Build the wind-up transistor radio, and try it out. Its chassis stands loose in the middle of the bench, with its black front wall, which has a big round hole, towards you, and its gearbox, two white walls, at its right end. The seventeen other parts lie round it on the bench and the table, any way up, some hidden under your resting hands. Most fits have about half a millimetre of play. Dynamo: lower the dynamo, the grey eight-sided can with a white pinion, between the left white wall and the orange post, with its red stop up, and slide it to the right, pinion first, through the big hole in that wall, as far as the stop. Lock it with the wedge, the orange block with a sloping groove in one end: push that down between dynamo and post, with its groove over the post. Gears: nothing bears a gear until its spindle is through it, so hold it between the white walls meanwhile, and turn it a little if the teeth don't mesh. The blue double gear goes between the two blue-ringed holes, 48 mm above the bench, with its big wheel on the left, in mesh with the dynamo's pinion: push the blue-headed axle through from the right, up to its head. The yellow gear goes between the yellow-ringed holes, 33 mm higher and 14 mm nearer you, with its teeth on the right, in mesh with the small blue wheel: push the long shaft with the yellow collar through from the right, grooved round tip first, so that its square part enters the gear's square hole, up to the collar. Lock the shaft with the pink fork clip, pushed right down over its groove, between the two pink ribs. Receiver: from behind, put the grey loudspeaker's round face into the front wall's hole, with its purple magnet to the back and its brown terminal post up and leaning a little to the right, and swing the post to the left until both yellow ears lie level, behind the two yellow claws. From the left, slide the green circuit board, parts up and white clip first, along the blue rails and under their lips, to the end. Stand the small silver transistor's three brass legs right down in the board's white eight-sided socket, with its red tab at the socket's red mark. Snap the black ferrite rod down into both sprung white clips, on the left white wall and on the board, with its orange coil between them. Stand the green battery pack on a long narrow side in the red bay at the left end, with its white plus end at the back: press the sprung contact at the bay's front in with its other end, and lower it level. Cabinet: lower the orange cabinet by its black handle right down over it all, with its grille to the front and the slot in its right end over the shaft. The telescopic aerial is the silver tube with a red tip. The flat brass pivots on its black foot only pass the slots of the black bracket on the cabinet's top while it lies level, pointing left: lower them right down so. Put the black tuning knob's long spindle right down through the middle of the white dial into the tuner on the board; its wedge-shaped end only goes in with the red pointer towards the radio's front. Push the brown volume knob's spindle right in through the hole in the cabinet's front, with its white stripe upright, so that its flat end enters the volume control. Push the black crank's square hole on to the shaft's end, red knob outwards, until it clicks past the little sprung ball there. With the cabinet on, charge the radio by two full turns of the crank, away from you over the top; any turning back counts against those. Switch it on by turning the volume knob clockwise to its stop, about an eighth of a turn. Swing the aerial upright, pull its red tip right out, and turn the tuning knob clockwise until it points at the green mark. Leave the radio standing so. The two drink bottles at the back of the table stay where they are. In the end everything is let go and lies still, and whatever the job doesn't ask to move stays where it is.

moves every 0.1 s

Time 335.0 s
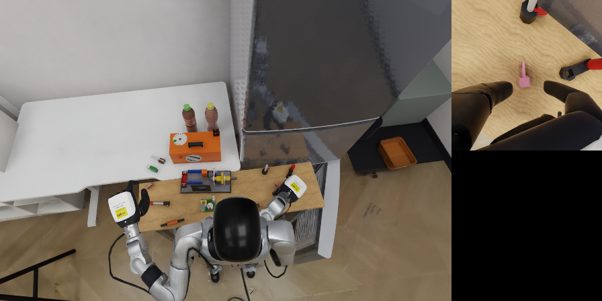C562 R565767340487592537573484566040e553738268 L419725324518550585450430552025e458719237

R499513502500499501486
R498514502500499502494
R498513501
R498511502
R498511502
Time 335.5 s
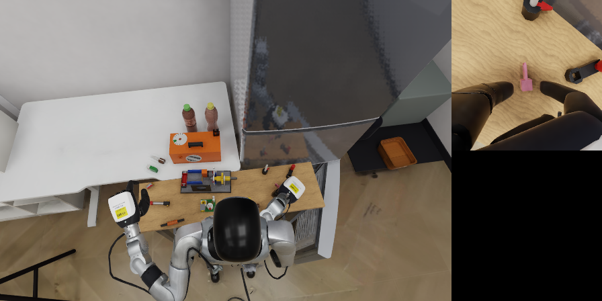C562 R565772341486592537573485567033e553738267 L419725324518550585450430552025e458719237

R499508502
R500508502
R500508502
R499508501
R499505501
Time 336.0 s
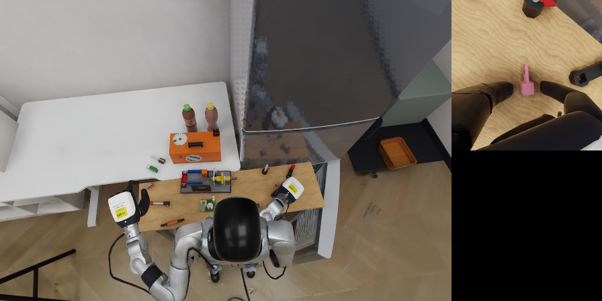C562 R564775341486592536572485567033e552738267 L419725324518550585450430552025e458719237

R500502501
hold
hold
hold
R500501501500500501491
R500503501500500501491
